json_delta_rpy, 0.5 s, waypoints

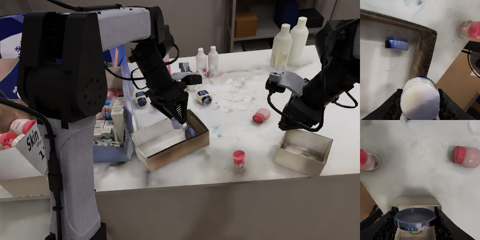R 365 -138 116, 16 36 -92, 92 -40 1, 40. L 353 122 117, -18 -35 -92, -59 -71 39, 38. Camera -89 0 549, 70 19 -69, 17 -98 -9

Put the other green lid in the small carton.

{"right": {"position": {"x": -23.2, "y": -52.4, "z": -6.5}, "rotation": {"roll": -16.2, "pitch": 8.1, "yaw": 0.5}, "grip": 0.30}, "left": {"position": {"x": -22.5, "y": 51.2, "z": -3.0}, "rotation": {"roll": 14.9, "pitch": -8.0, "yaw": -11.1}, "grip": 0.28}}
